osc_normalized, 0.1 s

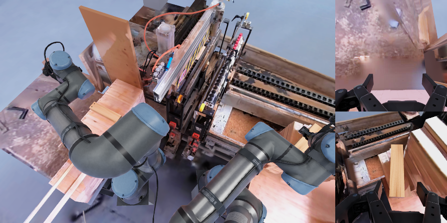R 102 -550 467, 35 -46 -82, -79 -61 0, 64. L 460 513 383, 22 36 -91, 86 -51 0, 87. Camera -132 11 1172, 49 0 -87, -4 -100 -2

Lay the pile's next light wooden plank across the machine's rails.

[0.013, -0.017, -0.066, 0.000, 0.000, 0.000, -0.46, 0.000, 0.000, 0.000, 0.000, 0.000, 0.000, -1.00]
